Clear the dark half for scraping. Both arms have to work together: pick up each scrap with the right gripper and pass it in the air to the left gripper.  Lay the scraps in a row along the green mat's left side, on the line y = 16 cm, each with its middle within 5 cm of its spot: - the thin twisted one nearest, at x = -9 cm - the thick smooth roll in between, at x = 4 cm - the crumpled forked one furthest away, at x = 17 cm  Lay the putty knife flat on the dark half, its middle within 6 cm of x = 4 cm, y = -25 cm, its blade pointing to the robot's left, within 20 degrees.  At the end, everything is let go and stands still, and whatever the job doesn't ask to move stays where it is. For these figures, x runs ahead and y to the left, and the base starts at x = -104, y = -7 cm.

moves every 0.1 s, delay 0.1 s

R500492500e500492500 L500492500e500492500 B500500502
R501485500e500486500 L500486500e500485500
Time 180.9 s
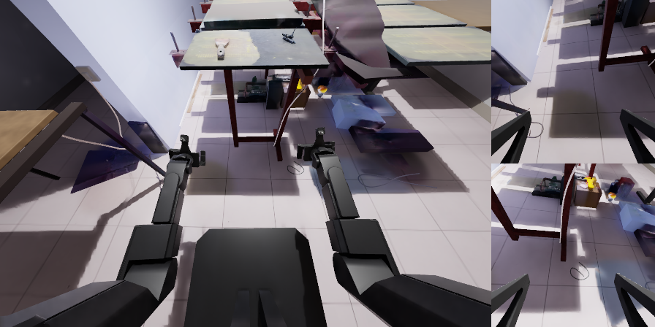C559 R572629352508551586599485499099e579608234 L433634347489556582599516502100e430607230

R501478500e500479500 L501480500e500479500
R500473500e500473500 L500474500e500473500
R500468500e500469500 L500470500e500469500
R501464500e500465500 L500466500e500465500
R501461501e500461500 L501462501e500461500
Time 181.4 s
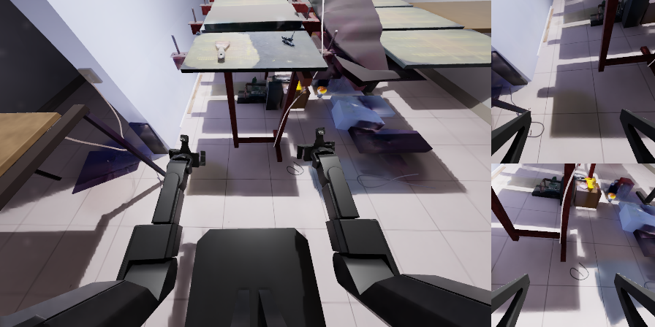C559 R575628352509552585599485498099e580607234 L436633349490556582599516501100e431607232

R500458501e500458500 L500458501e500457500
R500457502e499454500 L499457501e500454500
R501456502e499450500 L498458501e501450500
R503456502e499446499 L500458502e502446500
R503455502e499442499 L501458501e503442499
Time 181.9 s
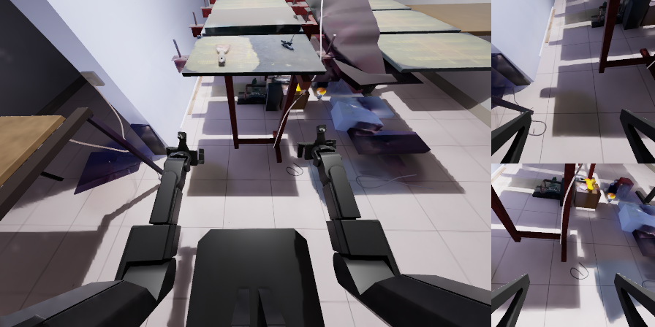C558 R572619352509552585599486498099e578601234 L432623348489557582599516503100e429601231

R502455503e497438499 L501458501e504439499
R502454503e496435499 L501457502e505435499
R502461504e494438499 L501465502e507439499
R502467505e494441499 L501471502e508442499
R503466504e493437499 L501469502e508438499
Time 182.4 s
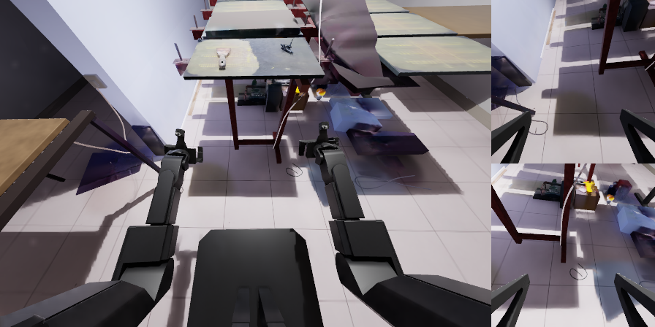C559 R573617350509552585599486498099e580603233 L433622347489556582599516502100e428602231

R502469503e493440499 L500472501e508441499
R502464504e493436499 L501468501e508437499
R502467504e493439499 L501472501e509440499
R502463504e493435499 L501467502e509436499
R503466504e493438499 L500471501e509439499
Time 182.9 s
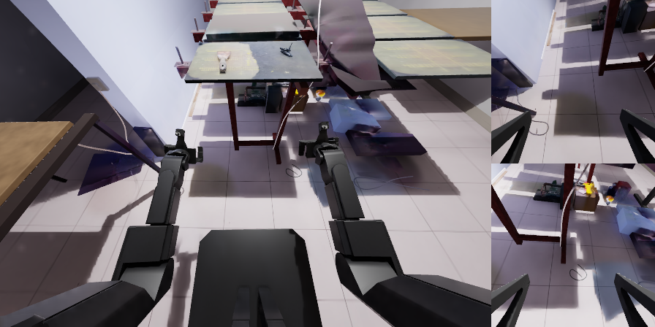C559 R573619356508552585599486499099e582605239 L433623351488557582599516504100e429604235

R502469504e493441499 L501473502e509442499
R503465504e493437499 L500469502e509438499
R503468503e493440499 L500473501e508441499
R503464504e493436499 L500468501e508437499
R503468504e493439499 L500472501e508440499
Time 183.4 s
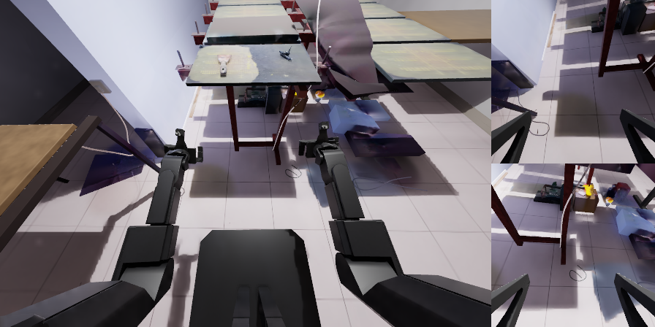C559 R571619351508552585599486499099e580605234 L432623347489556582599516503100e427604230

R503463504e493435499 L501468502e509436499
R503466504e493438499 L501471501e509439499
R503469504e493442499 L501473502e509442499
R503466504e493438499 L501470502e509438499
R503469503e493440499 L500473501e508441499
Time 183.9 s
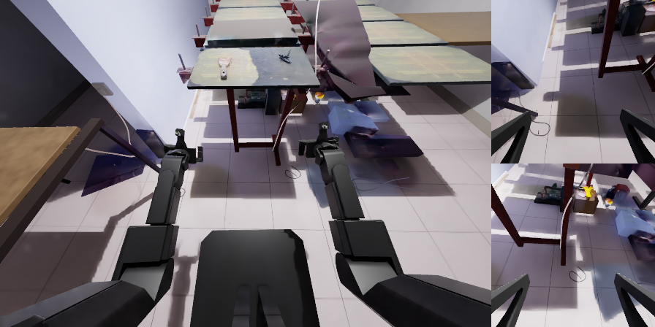C558 R571620351508552585599486499099e579606234 L431624346488556582599516503100e427605230

R503464504e493436499 L501468502e509437499
R503467504e493439499 L501472501e509440499
R503463504e493436499 L501468502e509436499
R503466504e493438499 L500471501e509439499
R503469504e493442499 L501473502e509442499
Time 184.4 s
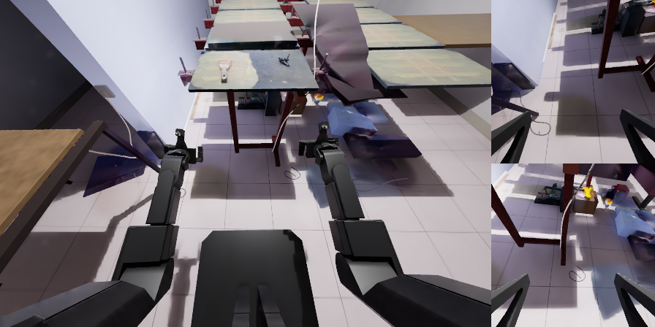C559 R573623349509552585599486499099e581609233 L433627346489557582599516503100e429608229

R503466504e493437499 L500470502e509438499
R503468503e493441499 L500473501e508441499
R503464504e493436499 L500468501e508437499
R503468504e493439499 L500472501e509440499
R503463504e493435499 L501468502e509436499
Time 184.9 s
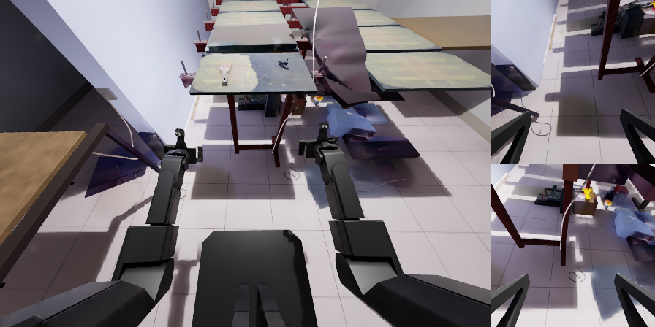C560 R572620347510552585599486497099e578606230 L432625345490556582599516501100e426606229

R503467504e493439499 L500471501e509439499
R503469504e493441499 L500473502e509442499
R503466504e493438499 L500470502e509438499
R503469503e493440499 L500473501e509441499
R503464504e493437499 L500468501e509437499
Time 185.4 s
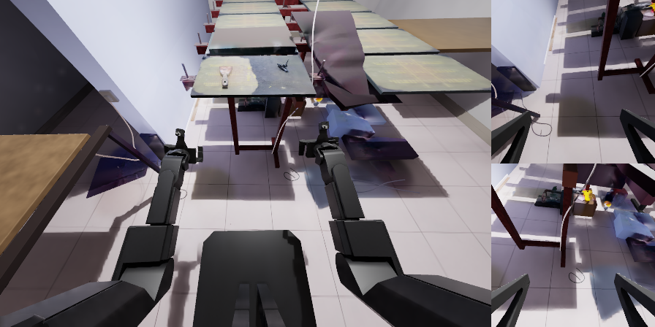C559 R573619351509552585599486498099e579605234 L433624348490556582599516502100e427605232

R503467504e493440499 L500472501e509440499
R503463504e493436499 L500468502e509436499
R503467504e493439499 L500471501e509439499
R503470504e493442499 L500473502e509442499
R503466504e493438499 L500470502e509438499
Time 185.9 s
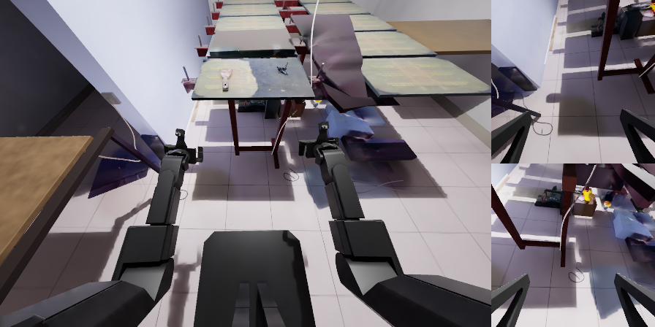C560 R570623344510552585599486497099e576609227 L430627342490556582599516501100e423608226

R503469503e493441499 L500473501e509441499
R503464504e493437499 L500468502e509437499
R503467504e493440499 L500472501e509440499
R503463504e493435499 L500468501e509436499
R503467504e493439499 L500471501e509439499
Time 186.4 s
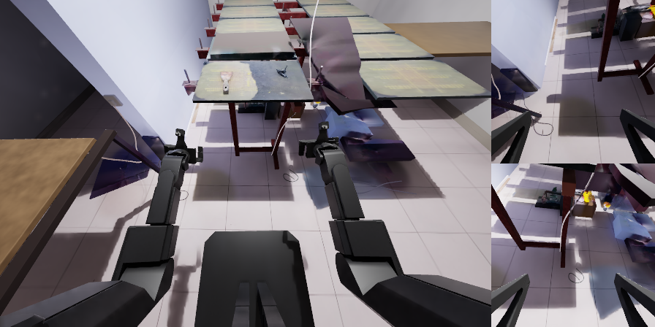C559 R571618350508552585599486499099e580604233 L432622345489556582599516503100e428603229

R502470504e493442499 L500474502e509442499
R503466504e493438499 L500470502e509438499
R503469503e493440499 L500473501e509441499
R503464504e493436499 L500468501e509437499
R503467504e493440499 L500472501e509440499
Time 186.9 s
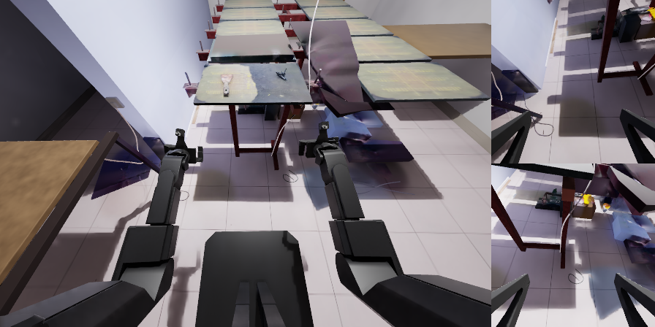C558 R573618351510552585599486497099e580604234 L434622349490556582599516501100e427603233

R503463504e493436499 L500468502e509436499
R503466504e493439499 L500471501e509439499
R503469504e493442499 L500474502e509442499
R503465504e493437499 L500470502e509438499
R503468503e493441499 L500473501e508441499
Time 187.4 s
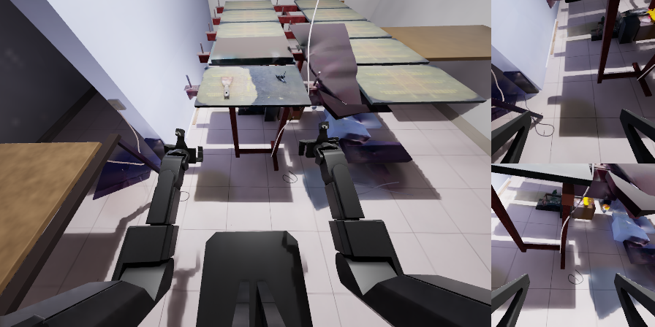C559 R573619351508552585599486499099e582605234 L434623347489556582599516503100e430605230

R503464504e493437499 L500468501e509437499
R503468504e493440499 L500472501e509440499
R503464504e493436499 L500468502e509436499
R503467504e493439499 L500471501e509439499
R503469504e493442499 L500474502e508442499
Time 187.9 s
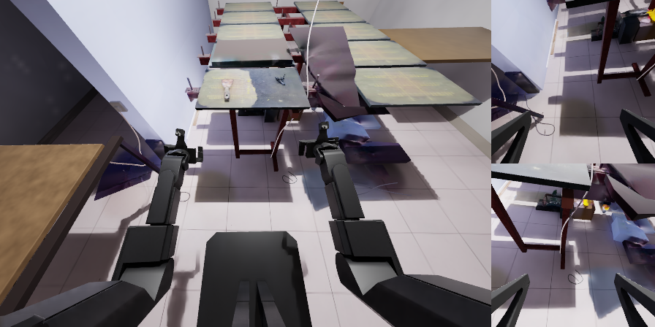C559 R572619350509552585599486499099e580605233 L433624346489557582599516503100e428605229

R503466504e493438499 L500470502e509438499
R503468503e493440499 L500473501e509441499
R503464504e493437499 L500468501e509437499
R503467504e493440499 L500472501e508440499
R503463504e493436499 L500468502e509436499
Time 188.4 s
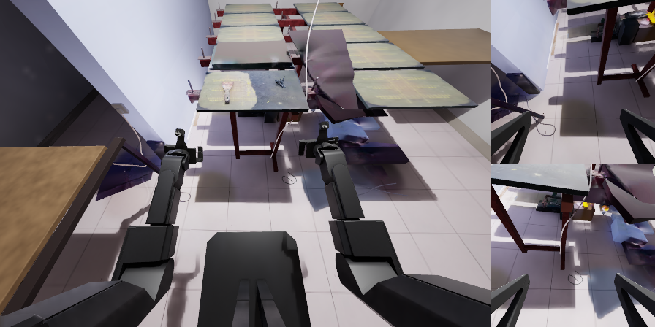C559 R573620351509552585599486498099e581606234 L434625348489556582599516502100e429606232

R503467504e493439499 L500471501e509439499
R503469504e493442499 L501474502e509442499
R503470504e493442499 L500474502e509442499
R503473503e493445499 L500477501e509445499
R503476503e493448499 L500480501e509448499
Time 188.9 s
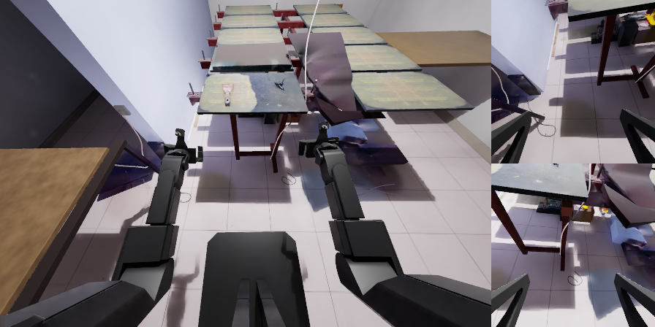C559 R572620350509551585599486498099e579606233 L432624347490555583599516502100e427606230

R502478503e493451499 L500483500e508451499
R502479502e493453499 L500484500e508454499
R502479502e494456499 L500484500e508457499
R502480501e494459499 L501485499e508460499
R501480501e494462499 L502485499e508463499
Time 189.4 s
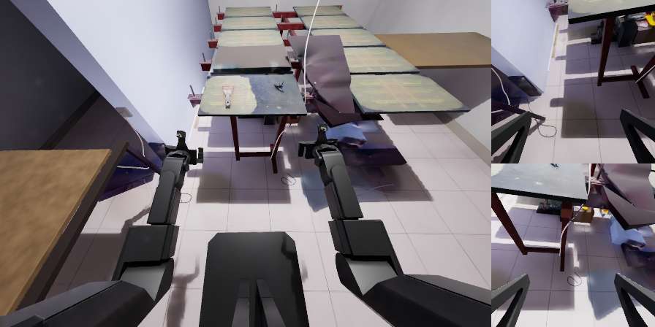C559 R571629351508551586599486500099e580612233 L431633345488556582599516503100e428612229

R500481501e494465499 L502484500e507466499
R499482501e494468499 L500483500e505468500
R499483501e496471499 L499483500e504471499
R500483500e497473500 L499483500e503473499
R500482500e498476500 L499483500e502476500
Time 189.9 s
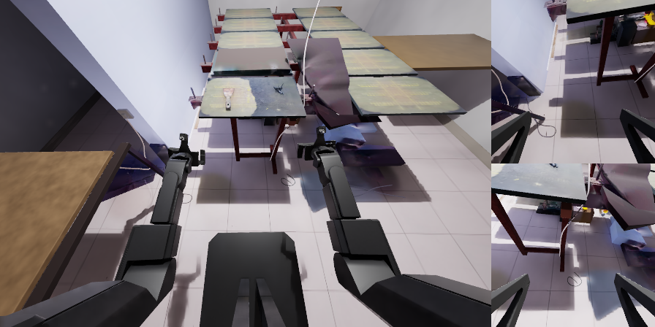C559 R572626352509551586599486498099e578607234 L433632348490556582599516501100e429606231

R500482500e499479500 L499483499e501479499
R500484500e499482500 L499483500e501482500
R500487500e499485500 L500486500e501485500
R500490500e499488500 L501489501e501488500
R500493500e499491500 L501492501e501491500
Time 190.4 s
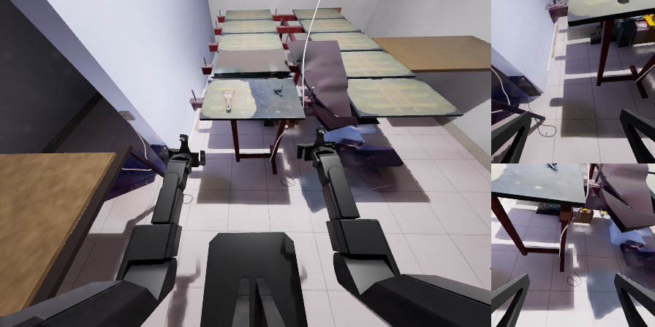C560 R577623351509551585599486498099e583603233 L437629347490556582599516502100e434603230

R499496500 L500495500
L501498500
L500498500
L501498501
L501498501
L501498501
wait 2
R501500498496494498495 L515496496499503495495
R502500497492489495495 L530494493497506489495
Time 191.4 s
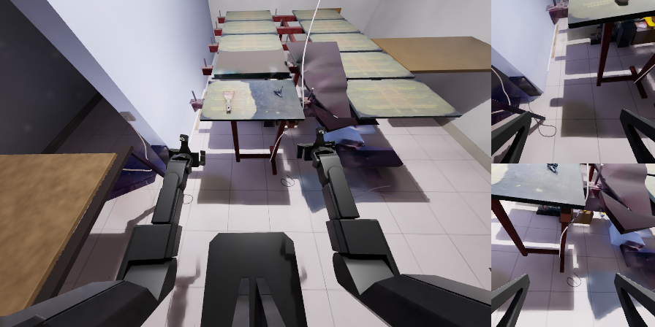C560 R576624350507552585599486500098e583603233 L438630347491557582599515501099e434603230

R509495499495491495500 L528492494499505490500
R512490501496491494494 L527491492499504490495
R505490501494488494494 L531494489497506488494
R505488503497490495500 L526493492498505491500
R509488503497490494494 L526493492498505491495
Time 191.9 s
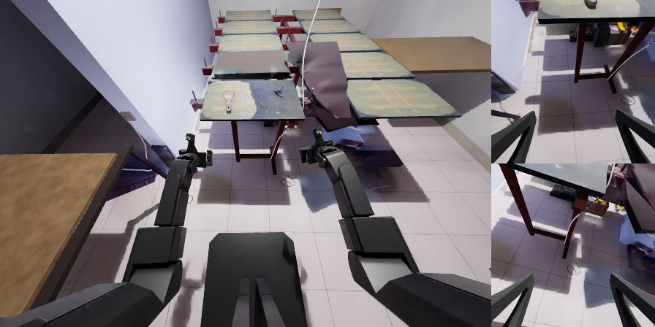C560 R577626348497563578596480520088e592600234 L452628344509561579600497491089e438604229

R504491500494487494494 L532492490497506488495
R506491501496491495500 L527493491499504490500
R509490503496491494495 L529493491499505490494
R504493500493488494495 L533494489497507488494
R507493501495491495500 L526494491498505491500
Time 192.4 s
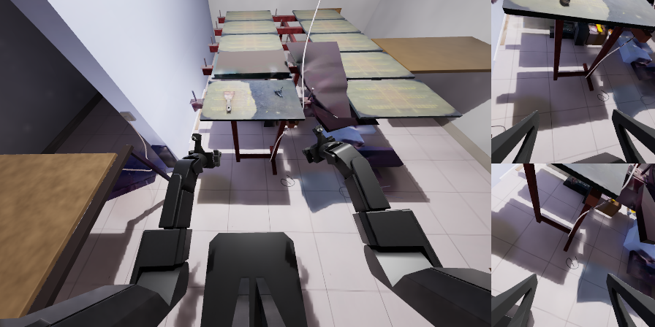C560 R577625346487572568587476543078e602595238 L467625340528561574596476483077e442605228

R511493502495491495494 L529493491498505490495
R507497498492488494494 L535493489497507488495
R509495501495491494500 L528494491498505491500
R510493502495491494494 L530494490498505490495
R506496498492488494494 L536493488497507488495
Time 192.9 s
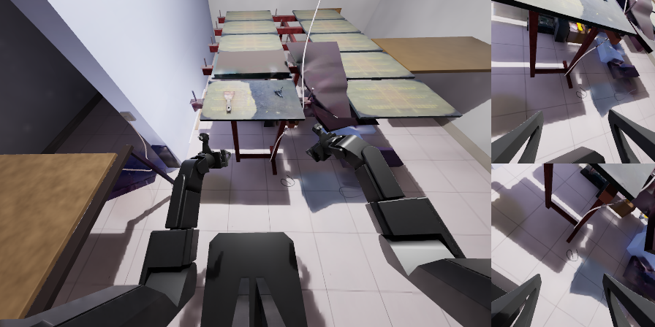C560 R578624346482579558577474558071e609589244 L478623338542558570590461478071e447606227

R508495500495491495500 L531495490497506491500
R511494502495492495494 L533494490497506490494e502499501
R509497497492488494494 L535494488497507488494e500499501
R508496501495491495500 L528497489498507493500
R512494502495492494495 L526498490497506491495
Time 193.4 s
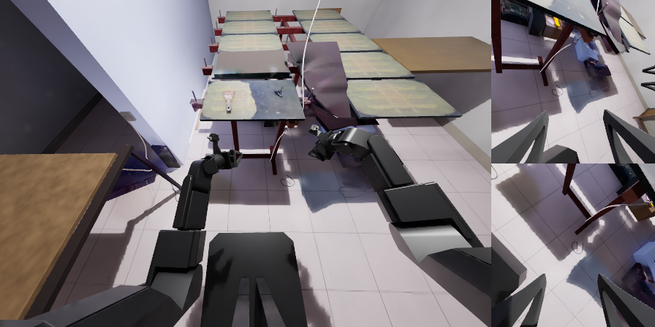C560 R579624344478587544562477575060e614583251 L492620334558551563579445472061e450607228

R510497497492489493495 L536496488496507487495
R508496500494492495500 L532499489496506491500e502499503
R511494501495492495494 L533499489496507490494e499499504
R510497496492488494494 L533498488496509489494
R511496499494492494500 L523502491497506493500
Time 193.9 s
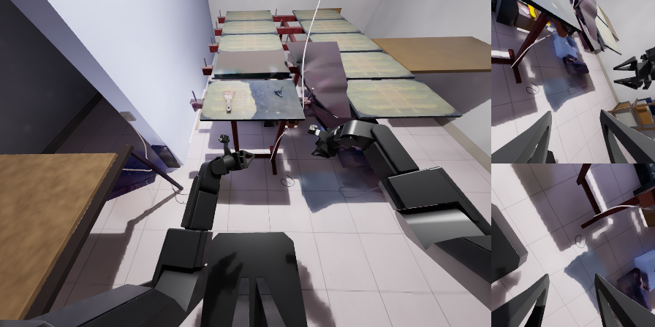C560 R580624342479593530545482588051e617578258 L507617330573541554563429468052e453607228

R511494502495492495494 L528500491497506492495
R509496497492488494494 L538495489496507488495e502499508
R511497500494492494500 L532497491496506490500e497498509
R511494502495493495494 L528498492498507493495
R511497497493492495494 L524496495498506492495
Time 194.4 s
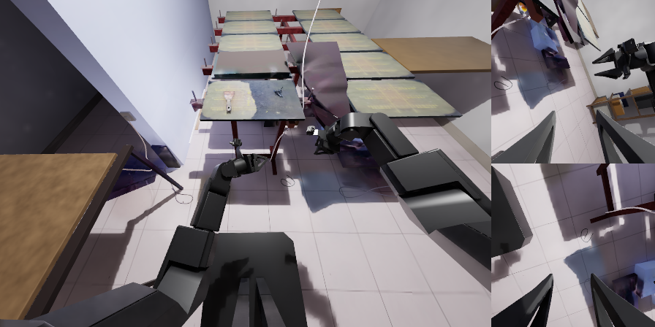C560 R581623342483597516527489596042e618572266 L521616325584530545547418467044e455607230

R510496499494493495500 L526497494497506492500
R509495501497496497500 L521496495498504494500e495498511
R507497500497496497495e508480510 L517496496498504495494e490497512
R507498499496496497495e509478511 L513499495499505498494
R512495500497496495500 L508502498499503498500
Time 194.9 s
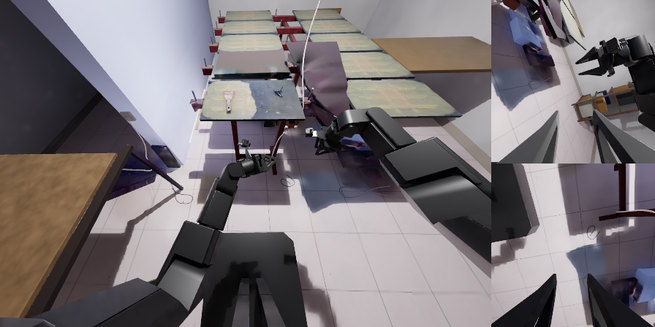C560 R581624340486599506515496599034e618567272 L530614323590521539535412467036e456607233

R511494500498498497500 L510501497499503497500
R508497498498498498500 L510499497499503497500e491497511
R508497499498498498500e506484506 L511497498499503497500e490497513
R508495501498498498500e506482508 L509499496500504499500
R511494501499497497500 L503503499499502499500
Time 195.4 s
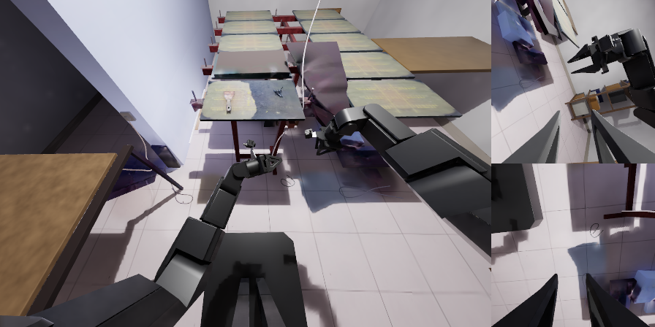C560 R582623340489599501509500600032e618562275 L535613322592516536528410467034e455606236

R510495501 L504503498
R508498499 L503501499e491497508
R508497500e505490502 Le490497508
R508497500e505490502 L499502499
R510495500 L496503500
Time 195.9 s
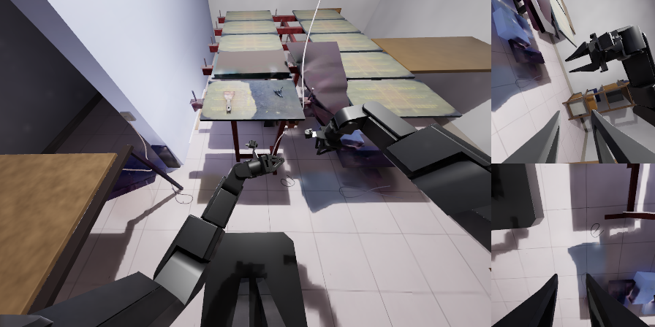C560 R583623340490600500506501600032e619559277 L537613322593514535526409467034e454606238

R506495501 L497502500
R501497501 L497502500
R499498501 L497501500
R499498501
hold
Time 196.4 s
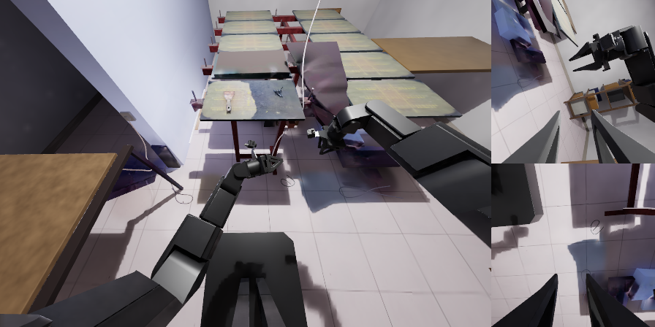C560 R585622340491600501507500600032e620558277 L536613322593515534527410467034e453606238

hold
hold
B505501500
B509502500
B514504500
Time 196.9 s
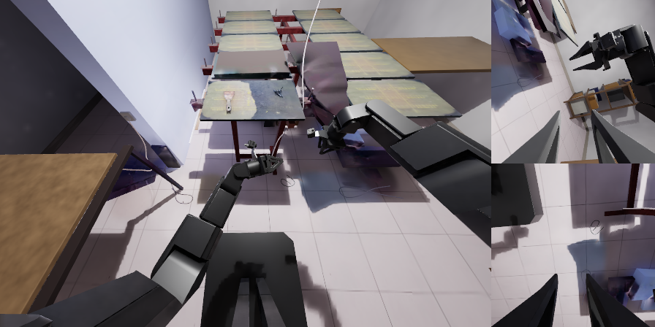C560 R585622340491600501507500600032e620558278 L536613322593515534527410467034e452606238

B518505500
B520506500
B520506500
B520506500
B520506500
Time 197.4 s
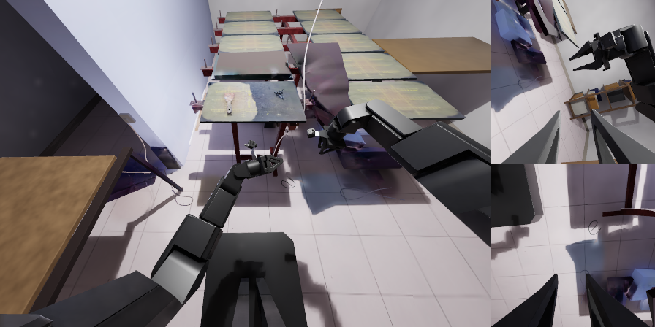C559 R581626342491600501507500600032e616561280 L532617324593515534527410467034e449609240

B519506500
B519506500
B519506500
B520506500
B520507500
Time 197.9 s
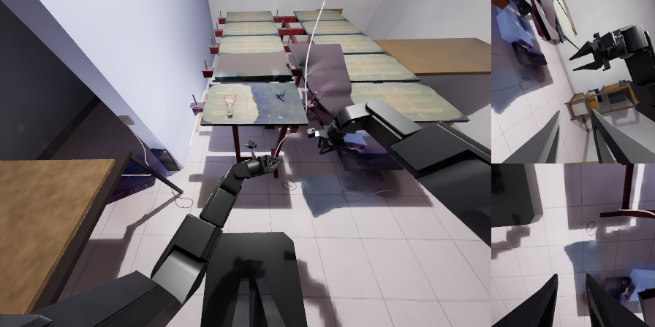C559 R576626342491600501507500600032e612561280 L528617324593515535527410467034e444609240

B520507500
B520507500
B520506500
B519506500
B519506500
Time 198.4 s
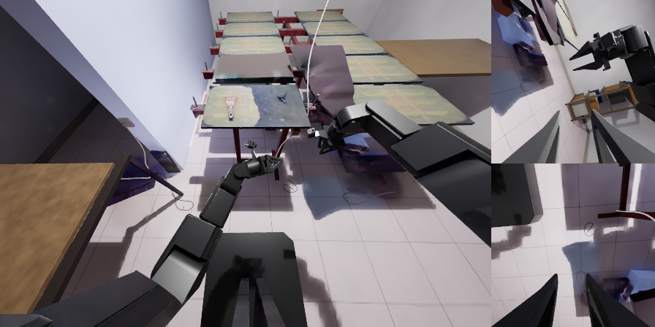C559 R575627341491600501507500600032e610562278 L526618323593515534527410467034e443611239

B519506500
B519506500
B520506500
B520506500
B520507500
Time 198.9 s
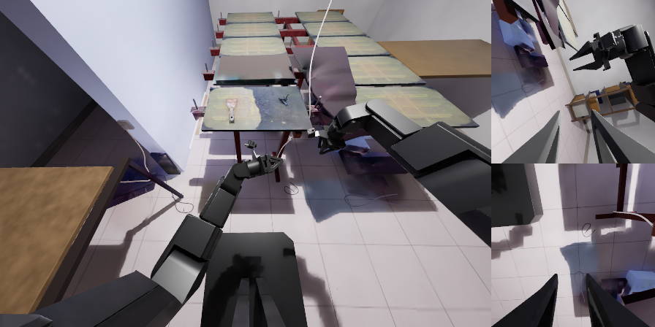C559 R580624339491600501507500600032e615559276 L532615321593515534527410467034e448607238

B520507500
B520507500
B520506500
B520506500
B519506500
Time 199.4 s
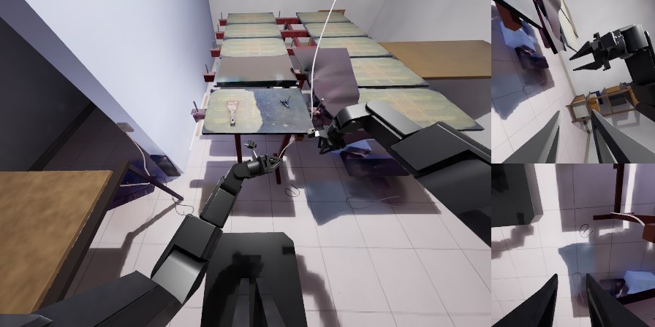C560 R579625340491600501507500600032e615560278 L531616322592515535527410467034e447609237

B519506500
B519506500
B519506500
B520506500
B520507500
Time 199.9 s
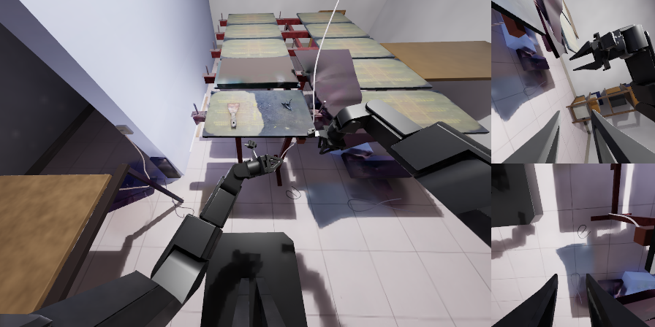C559 R579621342491600501507500600032e615556280 L531612324593515534527410467034e447605240

B520507500
B520507500
B520506500
B520506500
B519506500
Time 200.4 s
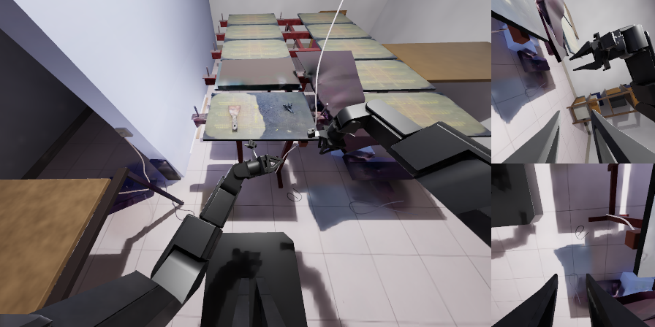C559 R580628342491600501506500600032e616563279 L532619323592515535528410467034e449611238

B519506500
B519506500
B519506500
B520506500
B520506500
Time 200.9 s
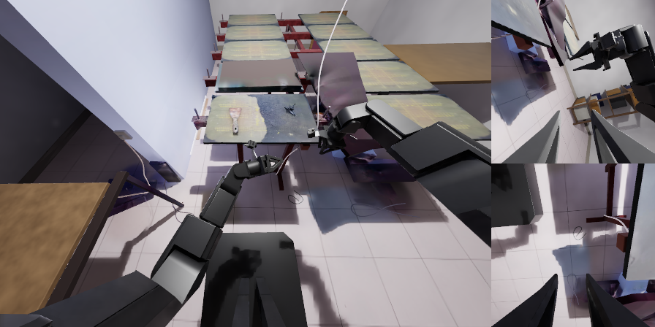C559 R582623344491600501507500600032e617558281 L533614325593515534527410467034e450606241

B520507500
B520507500
B520507500
B520506500
B519506500
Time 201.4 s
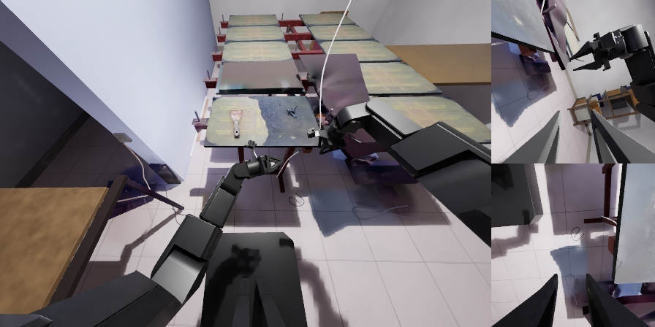C559 R585623344491600501507500600032e620558281 L536614325593515534527410467034e453606241

B519506500
B519506500
B519506500
B520506500
B520506500
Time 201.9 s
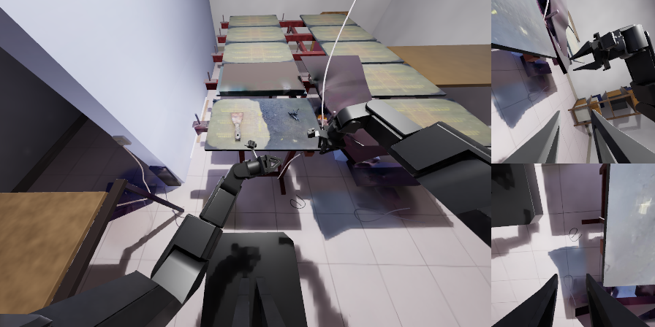C560 R582627341491600501507500600032e618562278 L533618322592515535527410467034e450611238

B520507500
B520507500
B520507500
B520506500
B519506500
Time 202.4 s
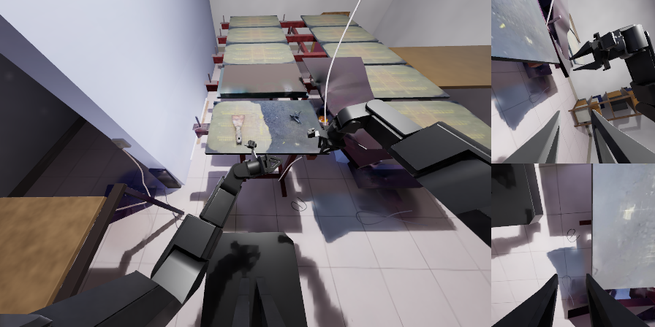C559 R582626342491600501507500600032e618561279 L534617323593515535527410467034e450609239

B519506500
B519506500
B519506500
B520506500
B520506500
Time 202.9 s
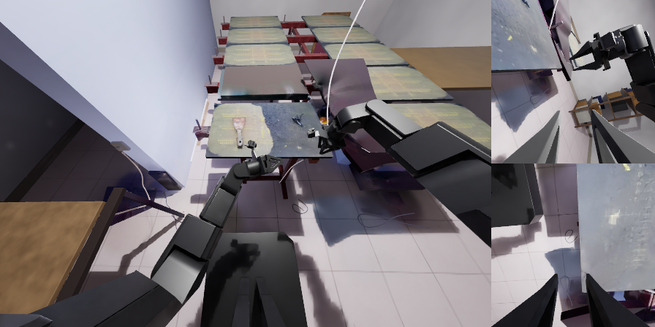C559 R579623337491600501507500600032e615558275 L531614319593515535527410467034e448607235

B520506500
B520507500
B520507500
B519507500
B519506500
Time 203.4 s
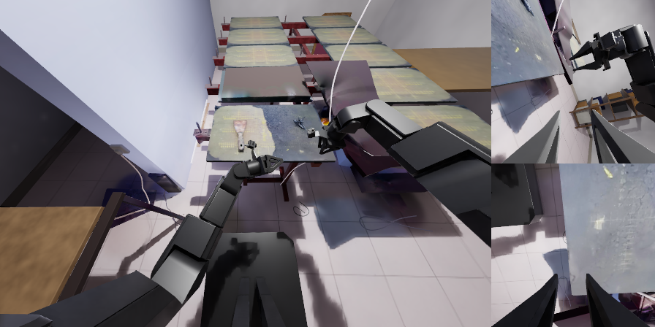C559 R582625336491600501507500600032e618560274 L534616318592515535527410467034e451608234

B519506500
B520506500
B520506500
B520506500
B520506500
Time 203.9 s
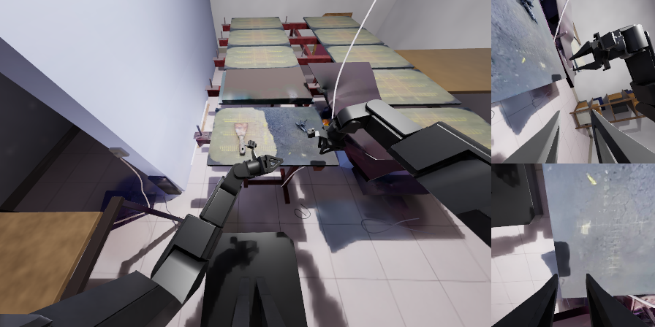C558 R581626344491600501506500600032e617562281 L533618325592515535527410467034e450610241

B520506500
B519507500
B519507500
B519507500
B520506500
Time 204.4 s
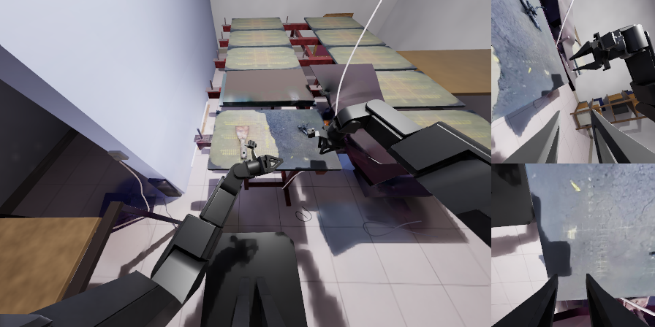C559 R579629341491600500506500600032e616564278 L531620322592515536528410467034e449613237

B520506500
B520506500
B520506500
B520506500
B519506500
